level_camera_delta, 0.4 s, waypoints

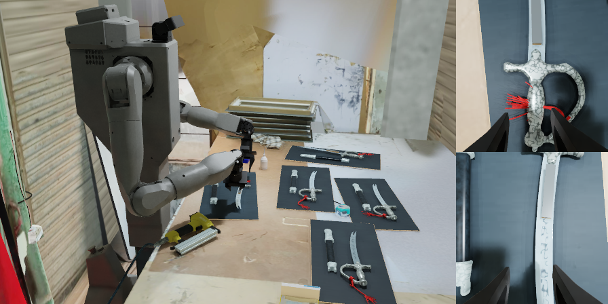R 32 841 1829, 0 86 52, 100 3 -4, 38. L 85 841 2046, -7 85 -52, -99 0 13, 39. Camera 914, 0 34 94, 100 0 0

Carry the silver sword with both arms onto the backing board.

R507434459498503497501 L511421514500502500501
